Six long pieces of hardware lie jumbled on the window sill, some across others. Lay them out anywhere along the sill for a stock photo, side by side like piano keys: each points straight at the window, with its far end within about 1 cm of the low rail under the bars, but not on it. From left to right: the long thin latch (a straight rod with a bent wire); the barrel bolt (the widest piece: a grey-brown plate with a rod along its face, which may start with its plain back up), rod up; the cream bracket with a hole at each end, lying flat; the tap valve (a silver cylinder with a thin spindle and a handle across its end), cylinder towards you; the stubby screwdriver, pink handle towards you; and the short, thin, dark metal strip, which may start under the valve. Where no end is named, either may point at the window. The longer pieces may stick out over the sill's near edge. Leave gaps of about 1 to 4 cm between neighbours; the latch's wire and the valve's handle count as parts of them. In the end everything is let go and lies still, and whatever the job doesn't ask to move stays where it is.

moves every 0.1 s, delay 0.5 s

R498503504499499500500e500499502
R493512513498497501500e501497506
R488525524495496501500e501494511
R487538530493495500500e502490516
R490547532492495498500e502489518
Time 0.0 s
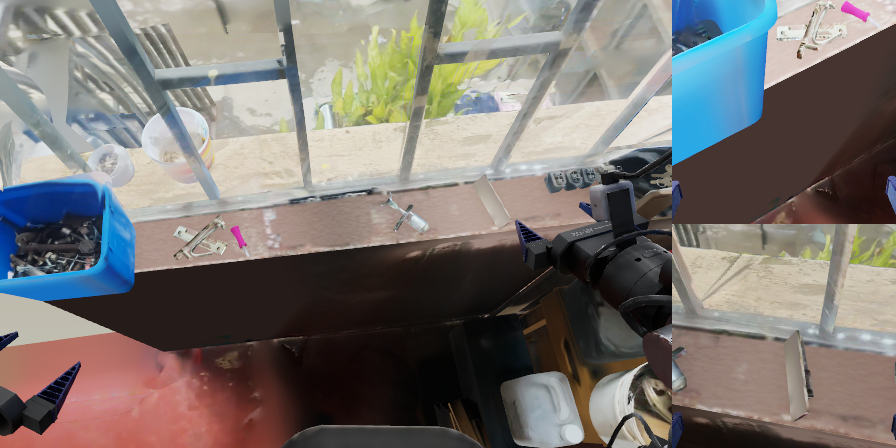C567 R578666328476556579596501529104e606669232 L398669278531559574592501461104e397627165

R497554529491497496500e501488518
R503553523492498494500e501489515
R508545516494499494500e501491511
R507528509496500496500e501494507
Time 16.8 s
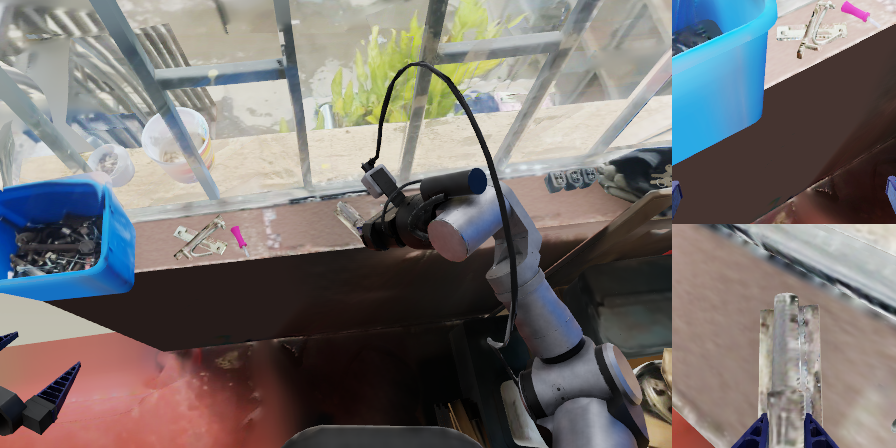C567 R509710340446577534572521566018e578667265 L398669278531559574592501461104e397627165

R502492502477536516490
R500500500472540518490
R500500500472540518490
R500498501485522510490
R501499500497504503490
hold
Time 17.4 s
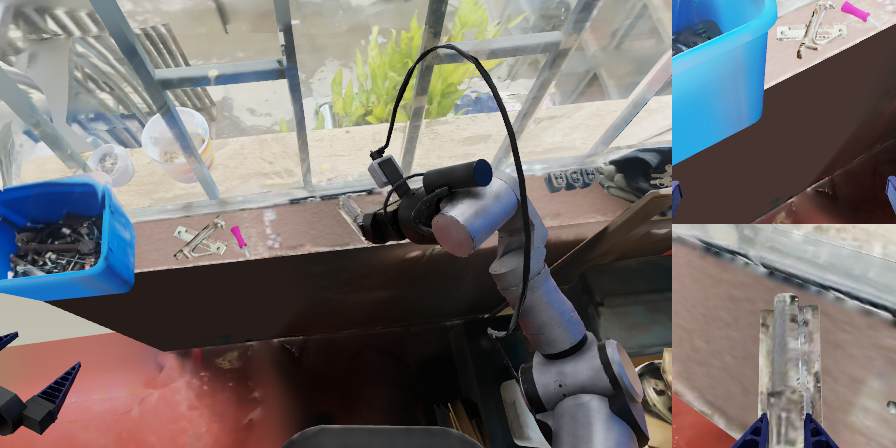C567 R509704340447577535583540539018e576667266 L398669278531559574592501461104e397627165

hold
hold
hold
R492494500502500498490
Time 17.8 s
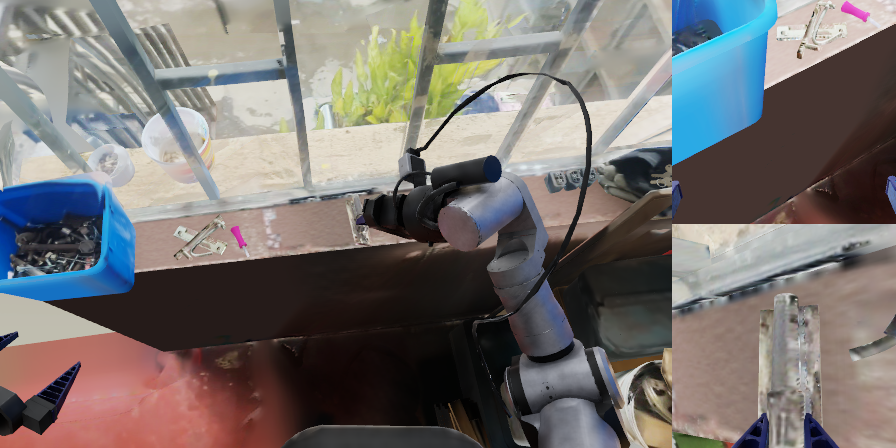C567 R509704339446577534582557498018e573669265 L398669278531559574592501461104e397627165

R484490499504500495490
R470490496507499492490
R465495495509499490490
R470498494507498493490
R472501495507499493490
R469503496508500490490
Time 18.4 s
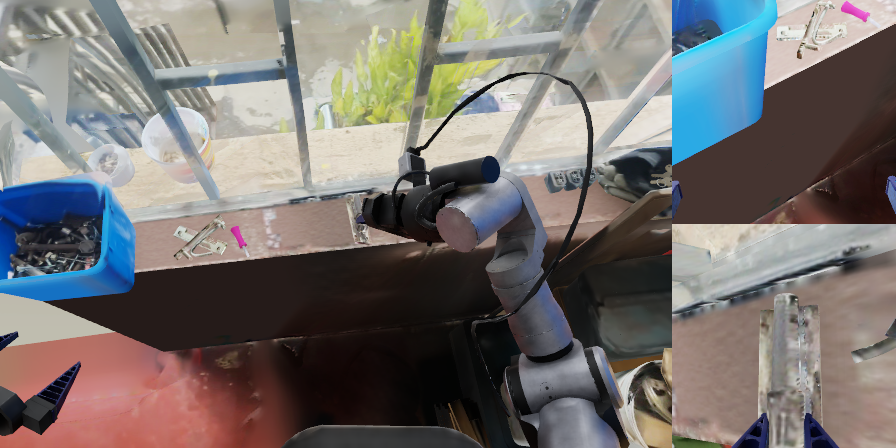C567 R506702340449578536584555499018e572669266 L398669278531559574592501461104e397627165

R462502493508498490490e478491510
R466503495508499490490e479487511
R470505496507499490490
R473505496505498492490
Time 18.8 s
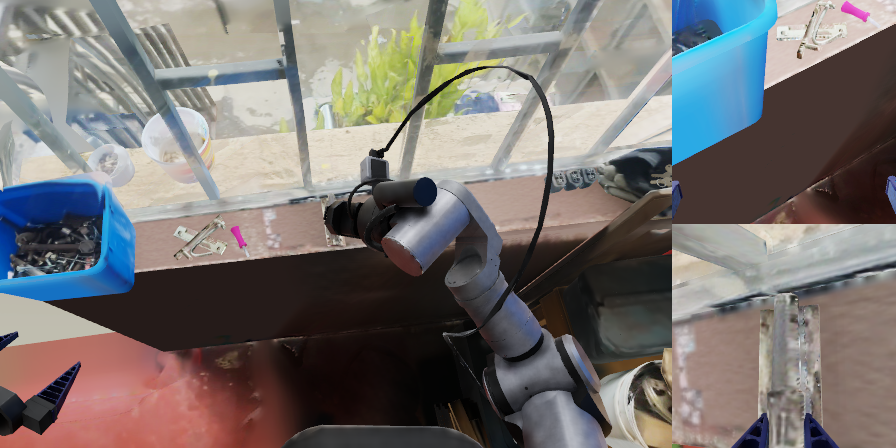C567 R495702339460579546590544503019e564668268 L398669278531559574592501461104e397627165

R480504497504499494490
R490502499503500496490e495488508
R492504499502500497490e498486509
R495505503503501496490
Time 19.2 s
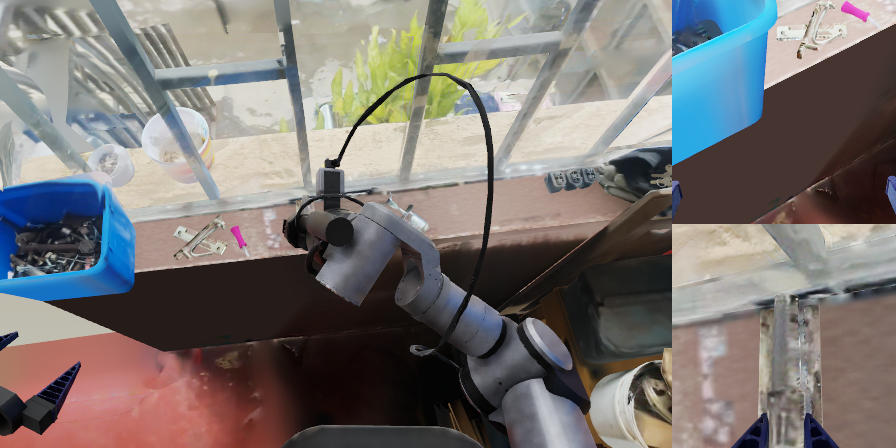C567 R480703337470579554595530509019e555665271 L398669278531559574592501461104e397627165

R494506501502500497490
R495505500
R499505502e503491505
R500506501e504490506
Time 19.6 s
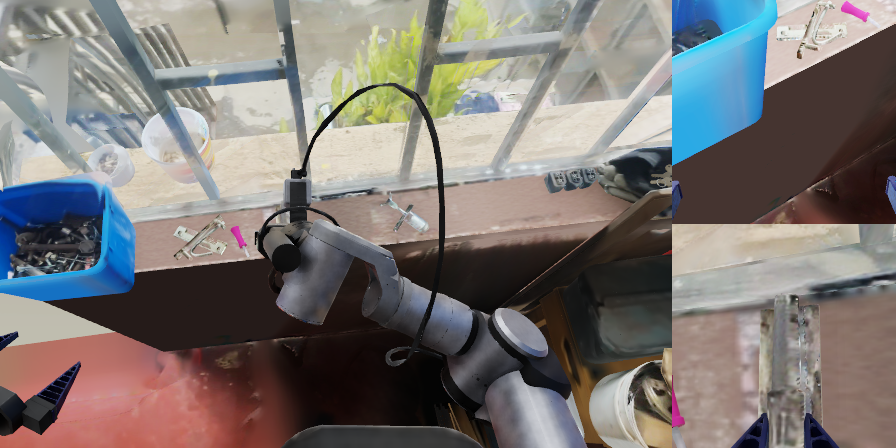C567 R474705336475578557597524511019e549662273 L398669278531559574592501461104e397627165

R503505504
R502506503
R501505503
R501504501e502492504
